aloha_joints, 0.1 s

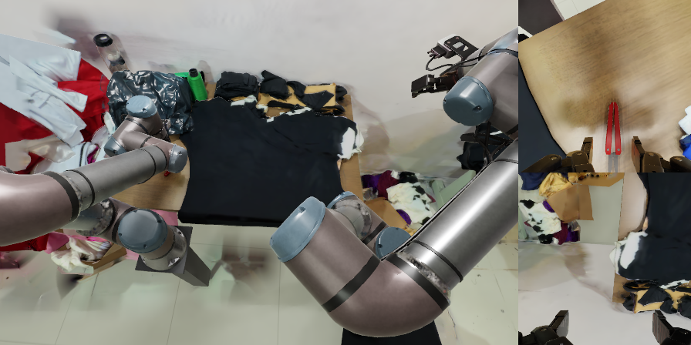R joints 45 -127 110 -94 -70 -42, 371 -405 428, 48 0 -88, -1 100 -1, 87. L joints 73 -104 146 -131 -90 11, 316 392 56, 0 0 -100, 46 89 0, 44. Camera -197 22 961, 48 2 -88, 7 -100 2
[1.268, -1.816, 2.545, -2.295, -1.566, 0.190, 0.50, 0.782, -2.214, 1.921, -1.636, -1.230, -0.726, 1.00]

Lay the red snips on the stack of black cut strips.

[1.273, -1.779, 2.557, -2.344, -1.567, 0.195, 0.50, 0.782, -2.214, 1.921, -1.636, -1.230, -0.726, 1.00]
